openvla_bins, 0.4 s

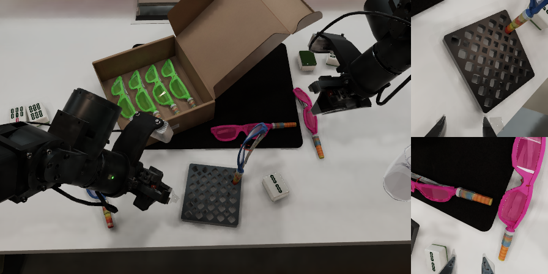R 207 -48 616, -39 44 81, 88 -9 46, 21. L -76 84 569, 54 30 78, 74 28 -62, 27. Camera 603, 0 -51 -86

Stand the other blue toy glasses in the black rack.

145 132 141 90 141 133 61 106 131 124 97 84 106 82
